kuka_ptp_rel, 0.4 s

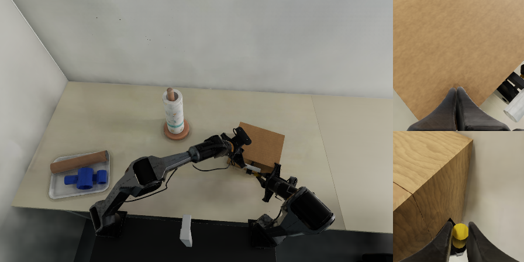R joints -46 89 -15 76 49 -18, 223 -307 64, 58 43 -69, -81 24 -53, 14. L joints -59 129 -109 -1 37 1, 305 -206 135, 31 -51 -80, -86 -52 0, 0. Camera -97 -41 1021, 48 2 -88, 6 -100 1

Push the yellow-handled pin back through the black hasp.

R: PTP_REL {A1 3.97, A2 -0.80, A3 1.00, A4 3.60, A5 -1.34, A6 0.14}
R: GRIP(0.0)
